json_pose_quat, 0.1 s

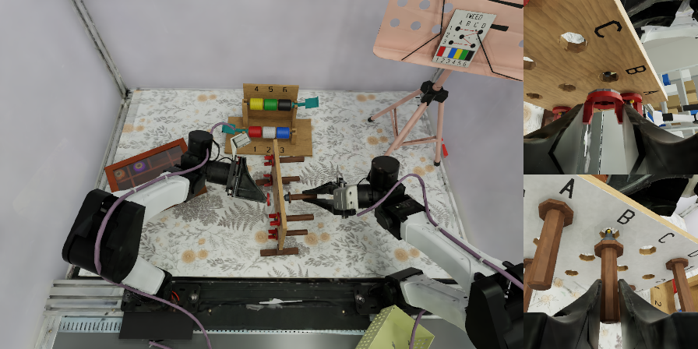R 217 -72 188, 1 99 -15, 83 8 55, 15. L 220 43 184, -14 -98 -13, -47 -5 88, 37. Camera -125 44 896, 50 0 -87, 1 -100 1
{"right": {"position": [0.217, -0.072, 0.188], "rotation": [0.304, -0.358, -0.668, -0.577], "gripper": 0.015}, "left": {"position": [0.220, 0.043, 0.184], "rotation": [0.651, 0.716, -0.229, 0.110], "gripper": 0.037}}

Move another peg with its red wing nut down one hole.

{"right": {"position": [0.216, -0.089, 0.188], "rotation": [0.319, -0.372, -0.662, -0.568], "gripper": 0.000}, "left": {"position": [0.218, 0.048, 0.190], "rotation": [0.652, 0.709, -0.240, 0.125], "gripper": 0.022}}
